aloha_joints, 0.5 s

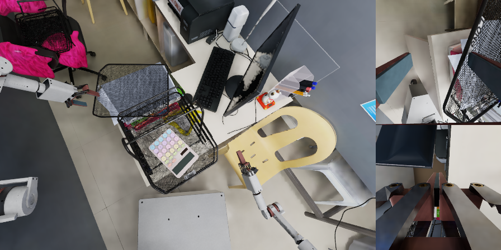R joints 95 -65 -132 -53 32 -56 91, 494 -281 13, 93 34 17, 16 6 -99, 0. L joints -137 -77 98 -43 -44 82 -13, 770 414 93, 17 -48 -86, 29 -81 51, 78. Torso joints 571. Base. Head 20 38. Camera 415 59 796, 29 -11 -95, -7 -99 9
[-2.390, -1.345, 1.702, -0.750, -0.768, 1.428, -0.228, 1.00, 1.662, -1.138, -2.312, -0.919, 0.552, -0.970, 1.580, 0.00, 0.571, 0.000, 0.000, 0.000, 0.350, 0.663]

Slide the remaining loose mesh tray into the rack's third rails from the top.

[-2.409, -1.326, 1.699, -0.707, -0.775, 1.422, -0.200, 0.99, 1.662, -1.138, -2.312, -0.919, 0.552, -0.970, 1.580, 0.00, 0.571, 0.000, 0.000, 0.000, 0.348, 0.661]
